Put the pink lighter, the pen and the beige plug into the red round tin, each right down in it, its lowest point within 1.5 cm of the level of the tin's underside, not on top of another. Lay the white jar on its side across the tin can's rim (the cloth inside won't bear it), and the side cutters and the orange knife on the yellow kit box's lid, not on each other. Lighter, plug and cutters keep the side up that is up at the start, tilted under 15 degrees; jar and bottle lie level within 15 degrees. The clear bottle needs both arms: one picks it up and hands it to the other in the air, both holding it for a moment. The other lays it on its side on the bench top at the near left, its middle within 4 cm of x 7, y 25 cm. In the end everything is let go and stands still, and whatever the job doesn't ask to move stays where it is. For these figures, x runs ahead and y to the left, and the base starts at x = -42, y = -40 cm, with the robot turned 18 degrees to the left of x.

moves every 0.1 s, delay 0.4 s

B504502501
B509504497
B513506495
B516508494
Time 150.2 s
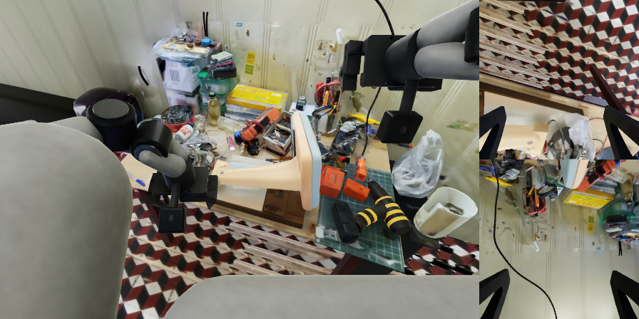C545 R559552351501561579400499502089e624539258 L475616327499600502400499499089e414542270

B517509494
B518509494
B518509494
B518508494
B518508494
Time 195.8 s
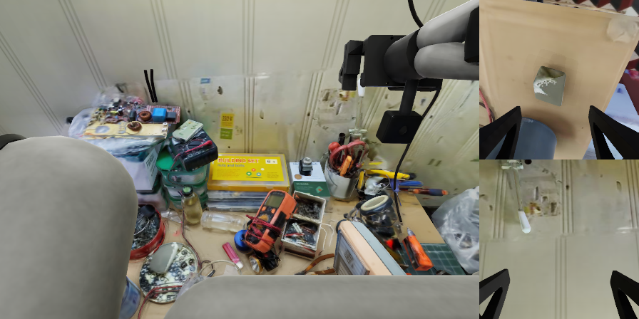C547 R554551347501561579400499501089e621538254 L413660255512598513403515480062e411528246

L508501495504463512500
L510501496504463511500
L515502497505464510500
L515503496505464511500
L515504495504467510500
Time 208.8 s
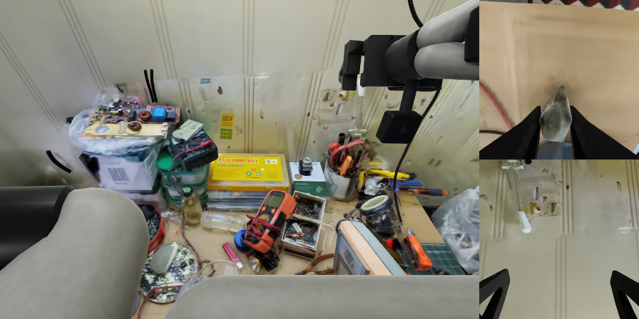C547 R554551347501561579400499501089e621538254 L427667256500600509400501492026e409531249

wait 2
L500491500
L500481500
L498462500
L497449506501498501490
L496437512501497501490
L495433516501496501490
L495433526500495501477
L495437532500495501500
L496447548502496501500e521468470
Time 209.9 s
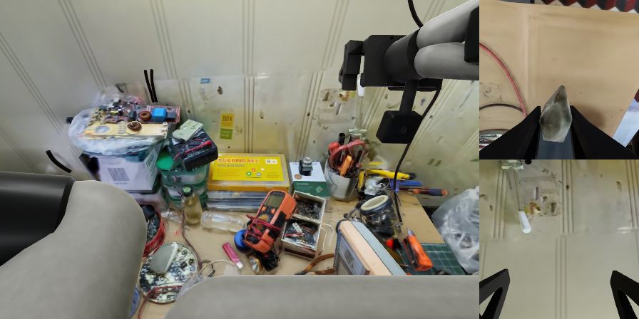C547 R554551347501561579400499501089e621538254 L427649257500600509400501490024e415515247

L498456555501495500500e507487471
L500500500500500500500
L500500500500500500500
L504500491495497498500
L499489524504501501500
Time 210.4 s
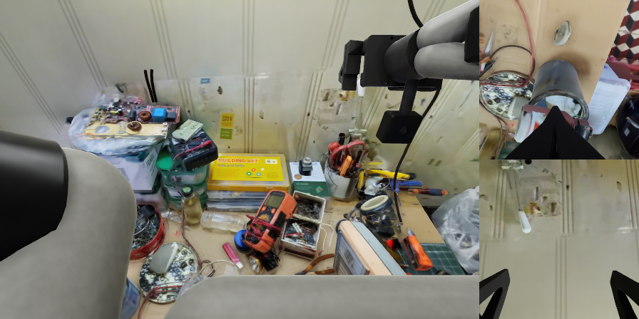C547 R554551347501561579400499501089e621538254 L427620274500600507402501481000e427493240

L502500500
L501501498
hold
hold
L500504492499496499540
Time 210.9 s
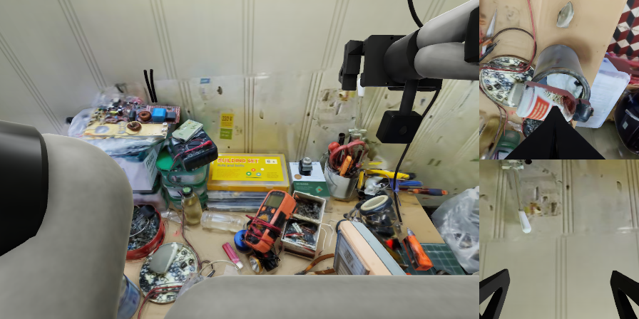C547 R554551347501561579400499501089e621538254 L426620275499600508402501480000e426493237

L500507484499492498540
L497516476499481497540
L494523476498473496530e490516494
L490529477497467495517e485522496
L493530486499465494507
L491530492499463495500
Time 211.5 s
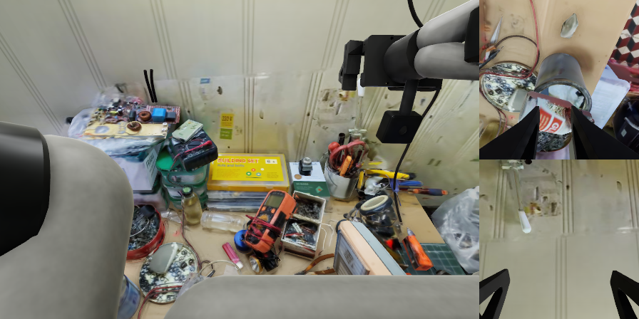C547 R554551347501561579400499501089e621538254 L428623270501600507405503469042e425495237

L492532486497462494500
L498536489497463493500
L500538494498463493500
L504540498498467494500
L505541499498471495500
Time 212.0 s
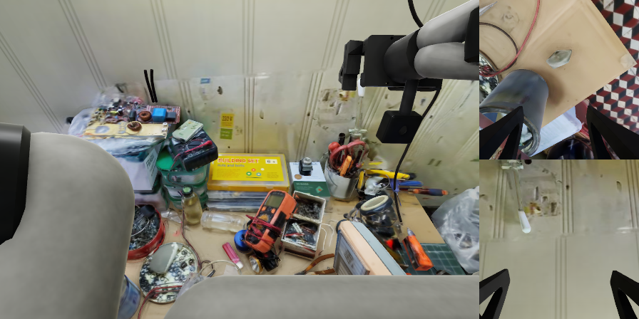C547 R554551347501561579400499501089e621538254 L422636260506600504437507423058e420503239

L506533501499480496500
L504525503500488498500
L501513504501495499500
L498505503
L498501502
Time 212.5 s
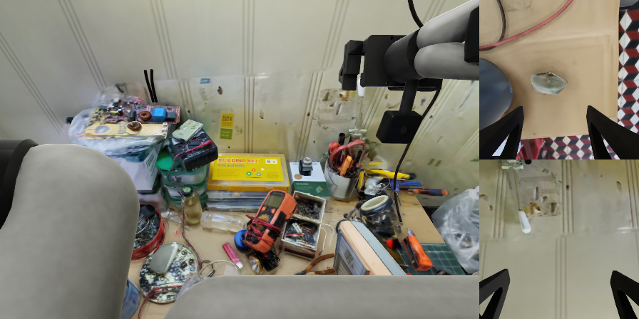C547 R554551347501561579400499501089e621538254 L424656257514599504493505400058e412520245

L497500503
L498500503
L498500502
L498500502
hold
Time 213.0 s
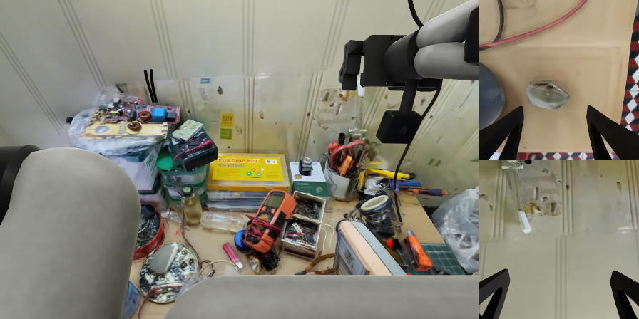C547 R554551347501561579400499501089e621538254 L424659257515599505497505400058e411525246

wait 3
L502506503501500501500
L503511506501501501500
L504518505
L503521502
L503519499
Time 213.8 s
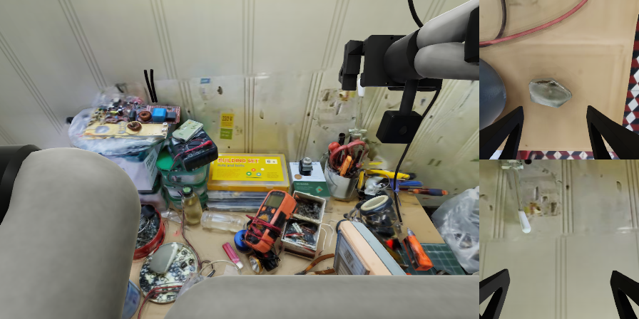C547 R554551347501561579400499501089e621538254 L423659258514599506497507400058e411527247

L505514499
L501508500
L499504499
L499501499500500501460
L500501499500500501460
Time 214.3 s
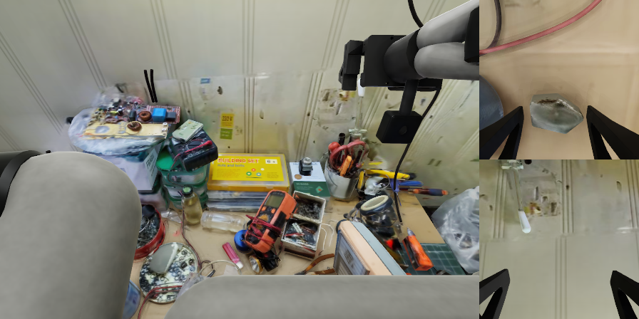C547 R554551347501561579400499501089e621538254 L425667260514599506496507400058e410533248

L500501500500500500460
L501501499500500500460
L502500499500500500460
L502500499500500500460
hold
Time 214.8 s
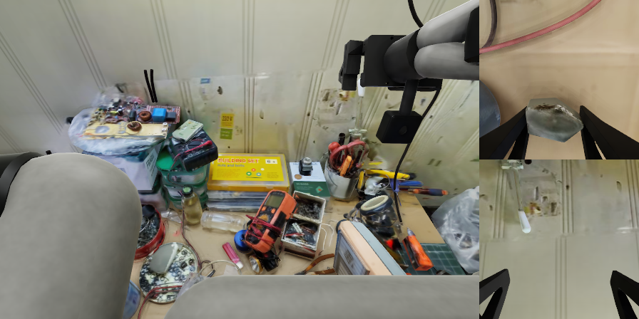C547 R554551347501561579400499501089e621538254 L424668260513599507496507400044e410535248

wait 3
L499495500
L499489500
L500491500
L498495500
L498498500
L498498500
L498498500
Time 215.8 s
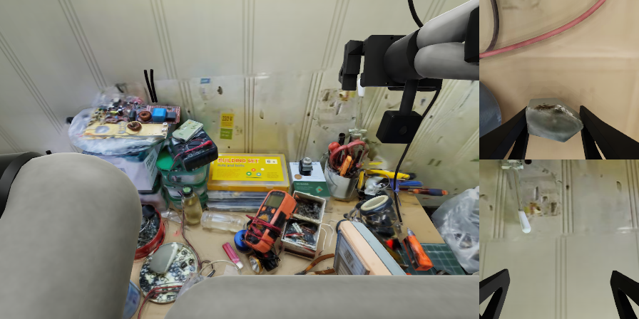C547 R554551347501561579400499501089e621538254 L426667260514599507497507400044e410534248

hold
hold
hold
hold
L500491501
L499482501
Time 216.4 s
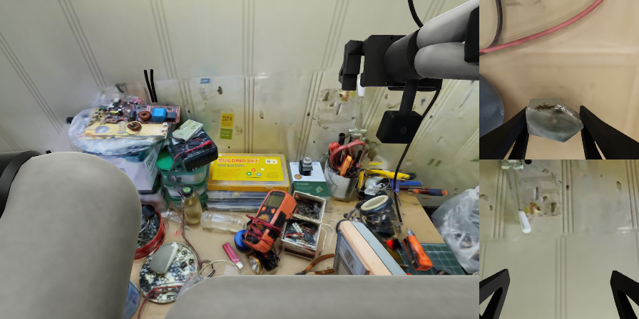C547 R554551347501561579400499501089e621538254 L425666260513599507497508400044e410532248

L498465503500498501490
L498452503500496501490
L497440508500494500490
L493435512500494501490
L492435523500492501490
L493438530500491500490
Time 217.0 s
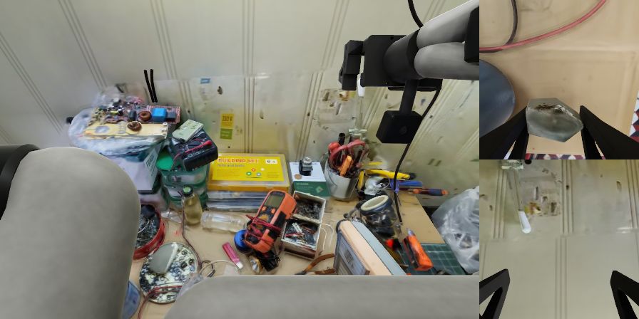C547 R554551347501561579400499501089e621538254 L426654261513599508499508400044e413521244

L493451545500492500490
L494463555501492501490
L499485563500492500490
L503500566500493499490
L508516567500494498490e470541526
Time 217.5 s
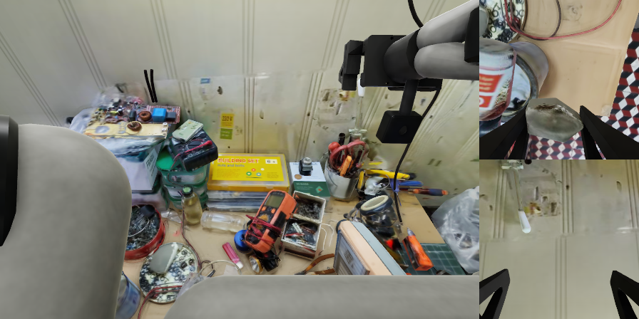C547 R554551347501561579400499501089e621538254 L423624273512599508513507401044e422500235

L506525562499493499490
L510532563500495499490
L514535564501496498490
L515546551498495498490
L516551546497496498490
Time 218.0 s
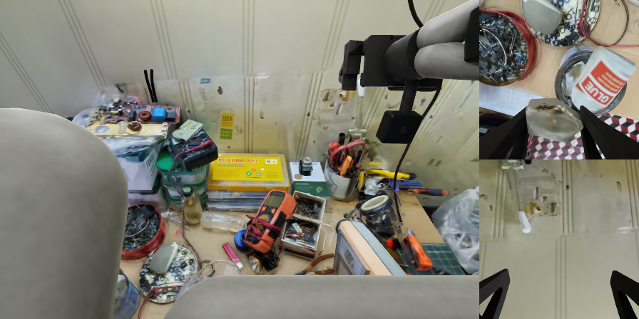C547 R554551347501561579400499501089e621538254 L422623301510599510525508404044e417506239

L517552540499498498490
L515551533500498498490
L510548515
L507543505
L505537500
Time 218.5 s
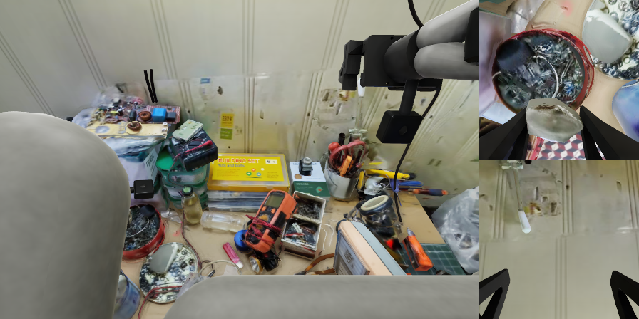C547 R554551347501561579400499502089e621538254 L425641330509599512533509406044e411533258

L502532501
L504523501
L505517501
L502508503
L501503503
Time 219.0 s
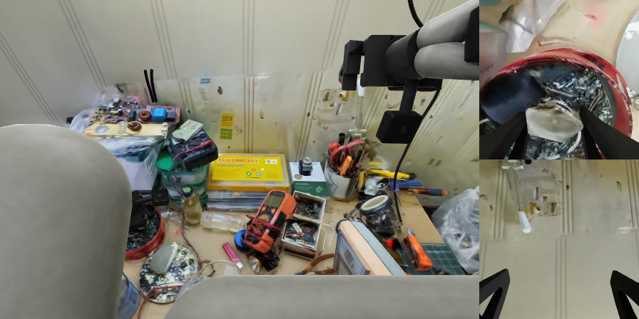C547 R554551347501561579400499501089e621538254 L427663336509599511535507407044e414552266

L501501503
L501501503
L501501503
L501501503
hold
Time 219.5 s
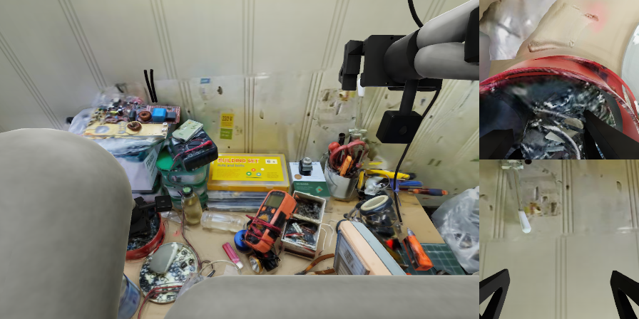C547 R554551347501561579400499501089e621538254 L428667335510599510535506407044e415556266

hold
hold
hold
hold
hold
hold
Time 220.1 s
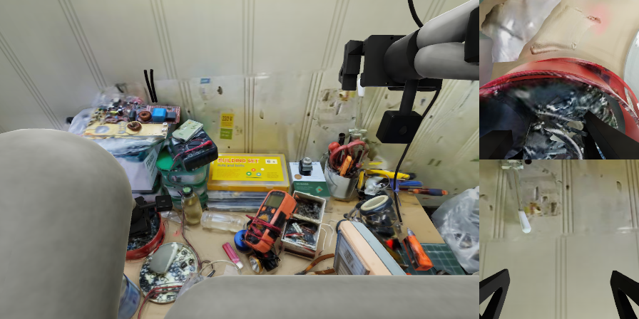C547 R554551347501561579400499501089e621538254 L428667336510599511535507407044e415557267

L500502499
L499503499
L500504500
L500500500
L500500500
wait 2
L500500499500500500514
L500500499500500500511
L500500499500500500510
hold
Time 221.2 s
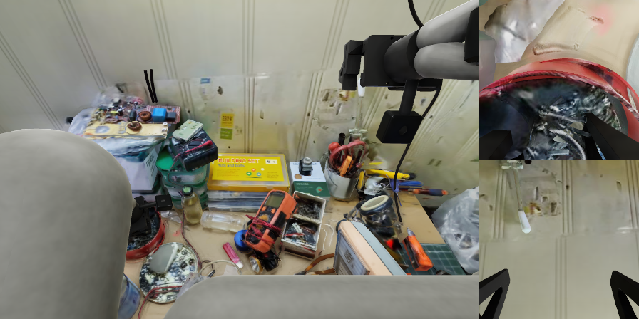C547 R554551347501561579400499501089e621538254 L428667336511599511535507407044e415557267

hold
hold
hold
hold
hold
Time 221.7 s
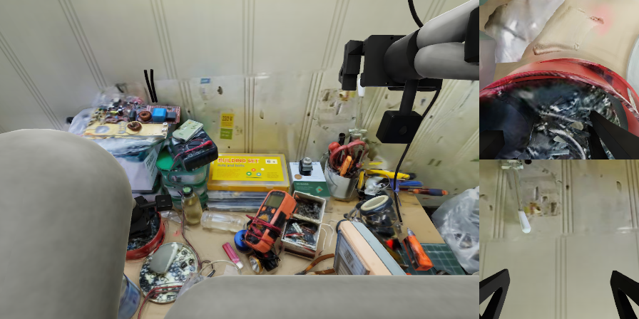C547 R554551347501561579400499501089e621538254 L428667337511599512535507407053e415556266

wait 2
L499492499
L498483498
L497473497500500500485
L493465498500500501485
L503462496501505501492
L515464492501510502500
L539472486501521502500
L552477485502529504500
L560486483502535503500
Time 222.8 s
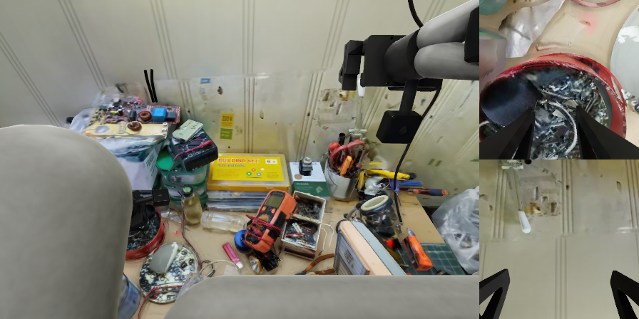C547 R554551347501561579400499501089e621538254 L429655335511599513532509406037e413548264

L560493485502538503500
L558501485502539504500
L560505485503539503500
L565512483503539502500
L563518483502538503500
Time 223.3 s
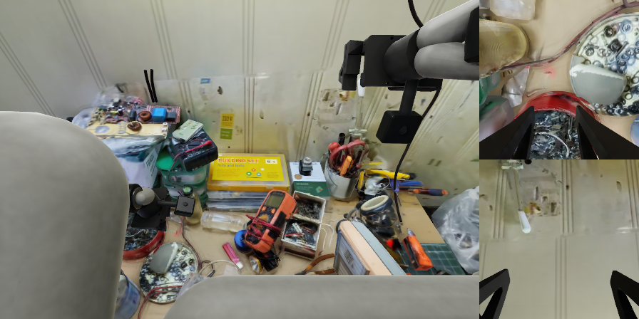C547 R554551347501561579400499501089e621538254 L452646327511599511482513402038e412542263

L556525484501531503500
L545530487501524502500e517540514
L527528492500515502500e513532507
L516524492499508501500
L504512498500503501500
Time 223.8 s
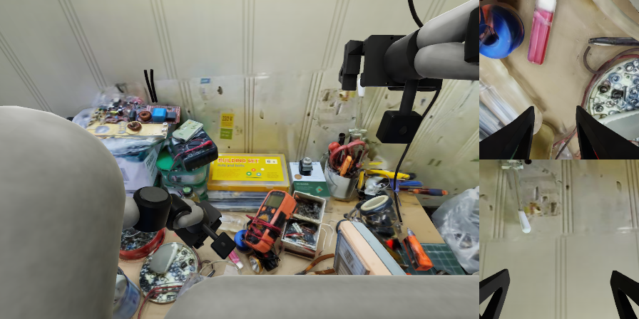C547 R554551347501561579400499502089e621538254 L482653320513599509427516434038e416552268

L500504500
hold
hold
L503506503500501502494
L505512507501501502494
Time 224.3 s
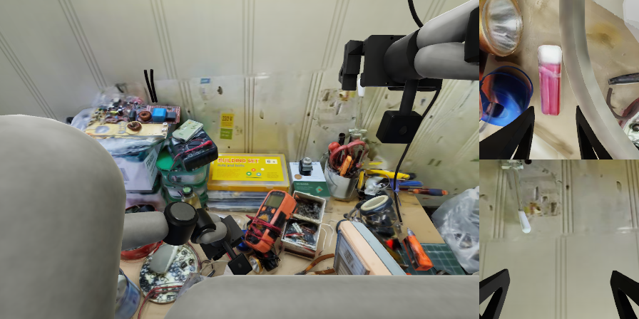C547 R554551347501561579400499501089e621538254 L490662317512599508418515444038e421562272

L505516505
L502517502
L500515499
L500511499
L501505501
L499503500
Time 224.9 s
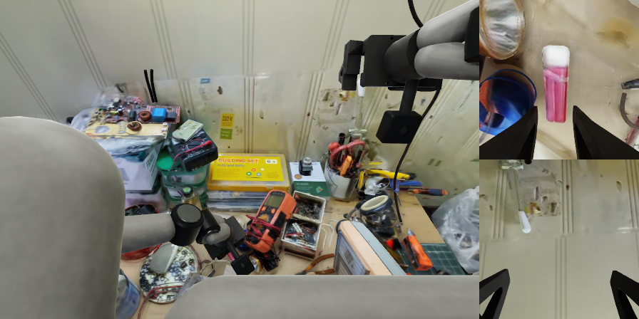C547 R554551347501561579400499501089e621538254 L490667319510599508418513445032e423566273

L500501501
hold
hold
hold
hold
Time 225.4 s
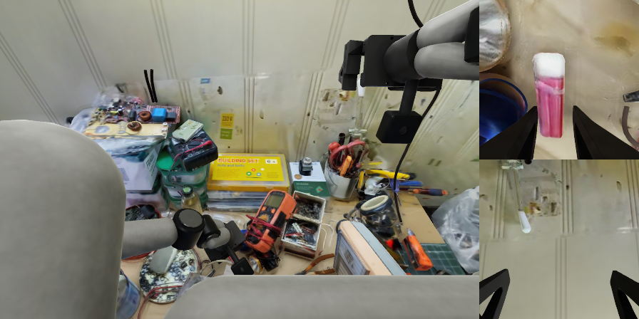C547 R554551347501561579400499501089e621538254 L490670319510599508417513445032e424568273

L500500500501500500469
L500500500501500500469
L500501499500500500478
L500501499500500500478
L500500499500500500478
hold
L500491500
L500481501
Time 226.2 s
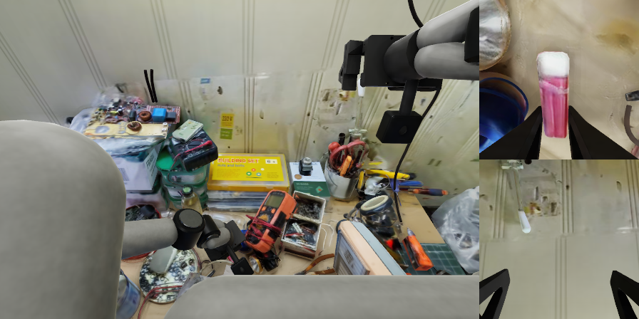C547 R554551347501561579400499501089e621538254 L490670319510599509417514445023e424567273

L495462501500501501490
L485448505500502503490
L466445509500503504490
L452450511499504505490
L435467513499505506490
L427479517500505506490
L424495515499505505490
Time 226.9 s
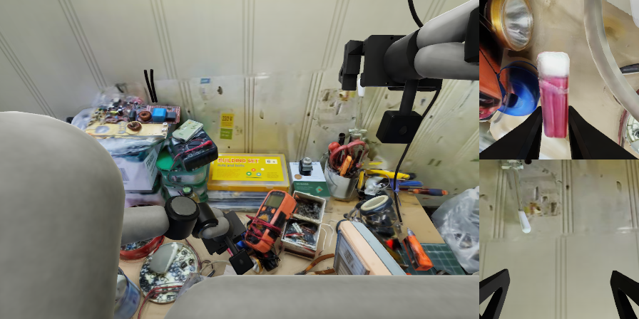C547 R554551347501561579400499502089e621538254 L490655319512599509416515448023e420558272

L425503515499505505490
L428508516500506504490
L429510516500506504490
L429512515499505504490
L432515512498505504490
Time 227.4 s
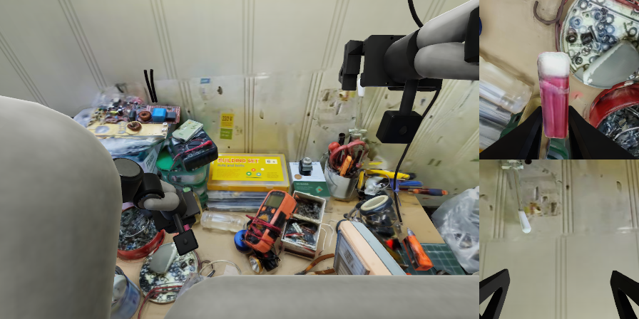C547 R554551347501561579400499501089e621538254 L459644325505600506410507457023e414541267

L447516511499504502490
L457515510499503501490e504525509
L477522505e505528507
L492530500
L504538494
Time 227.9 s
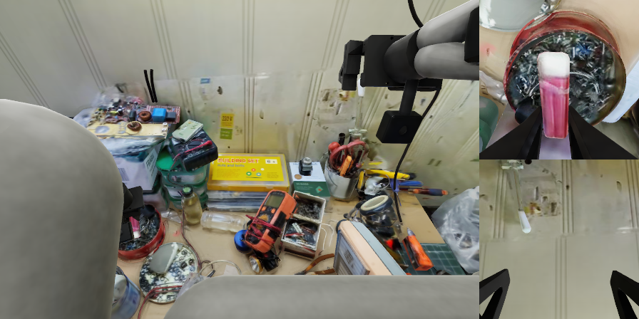C547 R554551347501561579400499501089e621538254 L419650334497600506406500466023e414545269

L506538497
L503526501
L504518502
L502508502
L501502502
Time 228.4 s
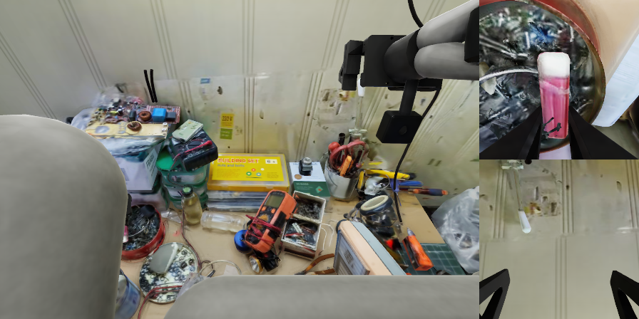C547 R554551347501561579400499501089e621538254 L412662335497600505405499468023e417555272

L500499502501500500514
L500498502501500500512
L499499502500500500511
L499500502
L500499502
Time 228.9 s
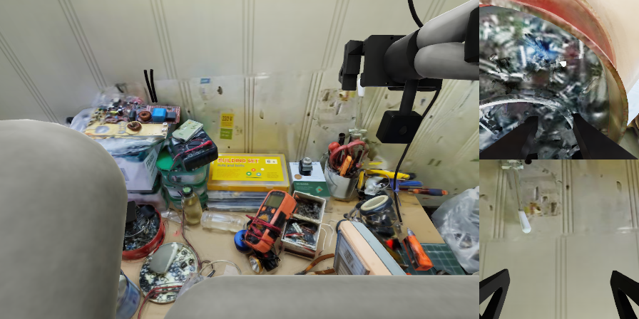C547 R554551347501561579400499501089e621538254 L413668335498600504405499468023e420561274

hold
hold
hold
hold
hold
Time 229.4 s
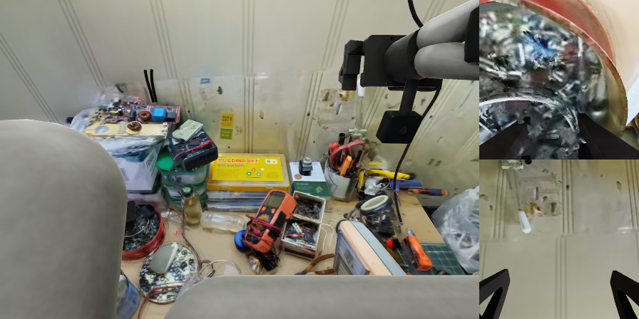C547 R554551347501561579400499501089e621539253 L413668335498600505405499468033e419560274

hold
R506505496498500500460 L500491500
R511509492496500500460 L501483499
R522518484492500500471 L500472500
R531525478488500500491 L493465500
R541533473485500501500 L496459494
R545534470484500502500 L502457488
R548535469484501502500 L511453477
R547536469484501501500 L517449472
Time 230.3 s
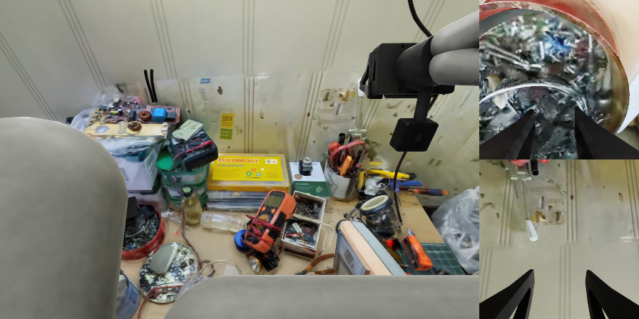C547 R559555342500567574400501500045e621542250 L415662335500600505405501468033e417555272

R541532472485501501500 L520453468
R536528475487501501500 L516459471
R525520482491501501500 L509472479
R517515488493501501500 L506481486
R508507494496500501500e500507500 L499491494
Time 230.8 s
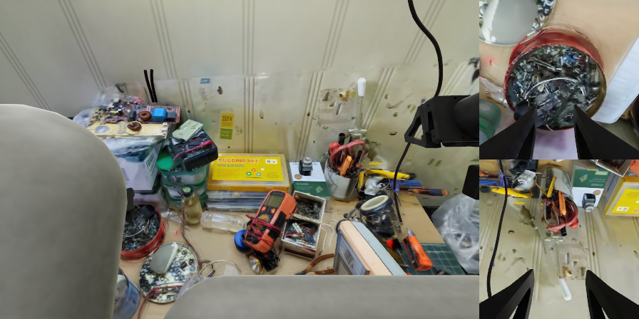C547 R582573326500586551400501498045e621555237 L426638324501600504405502469033e412535262

R503503498e500506501 L498497496
R500497500 L497499499
R499495500 L497499499
L498499499
L498499499
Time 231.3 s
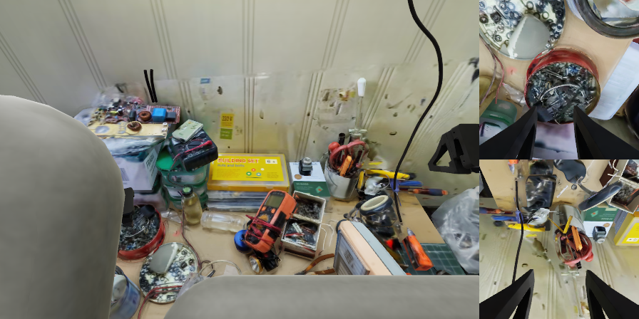C547 R590581320499592540400498500045e621559234 L430630318499600504405501469033e411524255

hold
hold
hold
hold
R500500501e500500500
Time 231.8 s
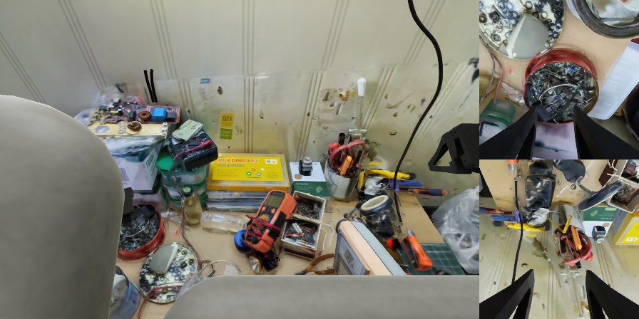C547 R590581320498591541400498500045e621560234 L429630317499600504405500469033e411524255

R501501503500501501500e500500501
R503503505500502502500e501501502
R506504508499503503500e501501504
R507507511498504504500e501501506
R509507514499506505500e502500507
R511507517499507507500e502501507
R512510518498508507500e502501508
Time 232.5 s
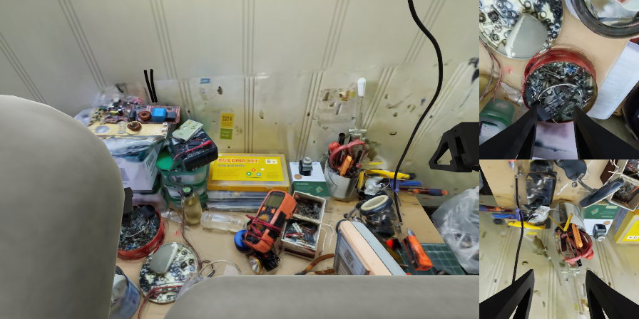C547 R591581321498591541400498500045e621560235 L429630317498600504405500468033e411524255

R513512520498508507500e502500510
R513512521499508508500e502500510
R515515522498509508500e502500511
R515517523498509507500e502499512
R515518523498509507500e502498513
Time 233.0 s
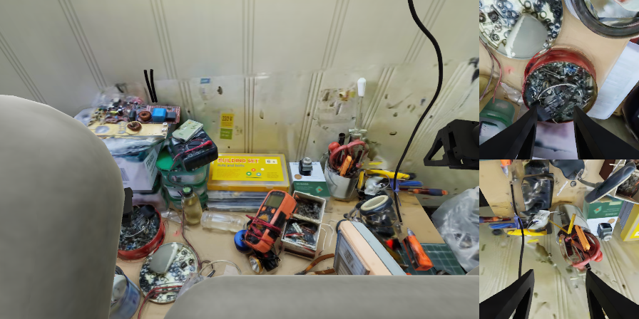C547 R594586328494592538401490508045e622560238 L429630317498600504405500468033e411524255

R515519523498509507500e502498513
R515523522498509507500e501498513
R514525521498509506500e501498513
R513526520498508505500e501497514
R513528518498508504500e500496514
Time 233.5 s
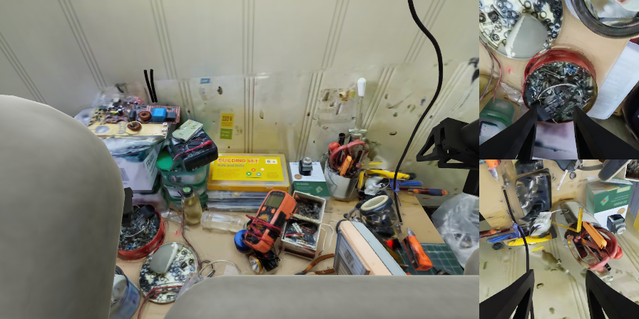C547 R601597338486593534405478523045e623560245 L429630317498600504405500468033e411524255

R513528516498507503500e500495514
R512530513498506502500e500494514
R510531510498505501500e499493513
R510531507498503499500e499493513
R509531504498502498500e498492513
